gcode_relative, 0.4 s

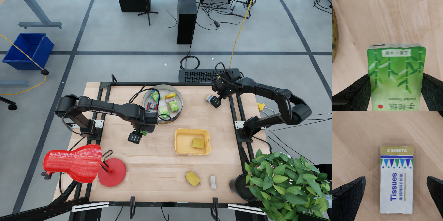R 229 -304 74, 23 25 -94, 75 -67 1, 69. L 2 158 100, 0 0 -100, -96 30 1, 49. Camera -244 8 910, 41 1 -91, 0 -100 -1

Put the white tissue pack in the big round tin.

T1 G91 G1 X0.3 Y-3.6 Z-46.3 A0.3 B0.2 C-0.6 S68.0
T2 G91 G1 X113.3 Y-29.6 Z2.7 A-0.1 B0.3 C9.7 S45.9
